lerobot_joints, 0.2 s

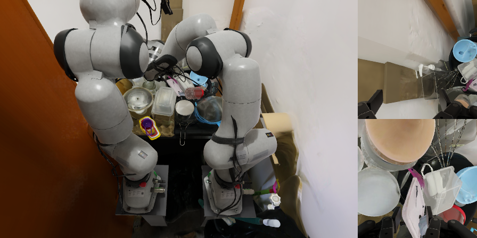R joints 17 26 22 -105 -45 120 47, 578 92 198, 30 -37 -88, 21 -87 44, 44. L joints -34 0 26 -95 -15 130 88, 688 65 574, 53 -29 -80, -84 -8 -53, 89. Camera -309 -5 959, 60 3 -80, 2 -100 -2
{"right_j1.pos": 16.6, "right_j2.pos": 26.3, "right_j3.pos": 22.0, "right_j4.pos": -104.6, "right_j5.pos": -45.0, "right_j6.pos": 120.3, "right_j7.pos": 46.5, "right_grip.pos": 49, "left_j1.pos": -34.1, "left_j2.pos": -0.3, "left_j3.pos": 26.4, "left_j4.pos": -95.5, "left_j5.pos": -14.9, "left_j6.pos": 129.6, "left_j7.pos": 87.9, "left_grip.pos": 100}

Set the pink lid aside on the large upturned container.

{"right_j1.pos": 16.1, "right_j2.pos": 26.8, "right_j3.pos": 21.9, "right_j4.pos": -105.2, "right_j5.pos": -45.1, "right_j6.pos": 122.4, "right_j7.pos": 46.6, "right_grip.pos": 49, "left_j1.pos": -34.1, "left_j2.pos": -0.3, "left_j3.pos": 26.4, "left_j4.pos": -95.5, "left_j5.pos": -14.9, "left_j6.pos": 129.6, "left_j7.pos": 87.9, "left_grip.pos": 100}
